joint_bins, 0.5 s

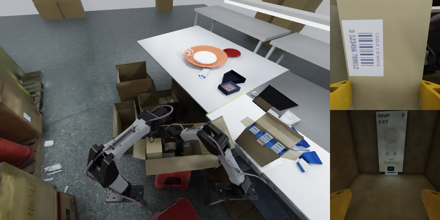R joints 45 135 82 -35 -6 -48, 276 -8 -99, -6 10 -99, 100 6 -5, 93. L joints -38 92 83 -72 -12 -40, 271 143 171, 26 8 -96, 6 -100 -7, 81. Camera -111 65 869, 63 1 -77, -2 -100 -3

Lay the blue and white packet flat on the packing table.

130 139 131 135 130 130 255 128 128 128 128 128 128 206
